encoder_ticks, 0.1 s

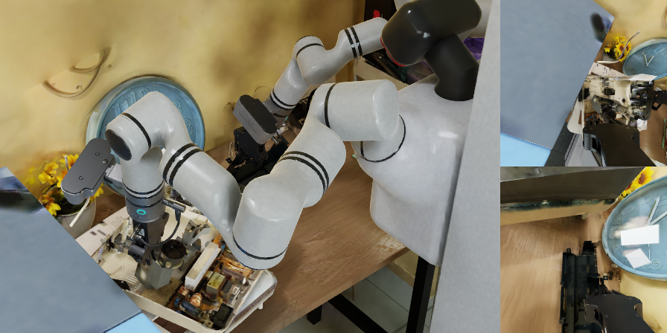R joints 84 111 -146 -47 -119 -50 152, 467 61 63, 42 22 -88, 89 8 44, 3. L joints 30 -54 55 103 79 90 -199, 188 454 226, 28 -16 -95, 43 -86 27, 23. Camera -659 922 1116, 63 -49 -60, -62 -78 0
3008,3315,391,1514,692,1481,3783,3,2392,1437,2669,3219,2944,3073,-215,23

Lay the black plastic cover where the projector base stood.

3008,3315,390,1513,691,1481,3786,0,2392,1437,2670,3221,2941,3076,-215,23
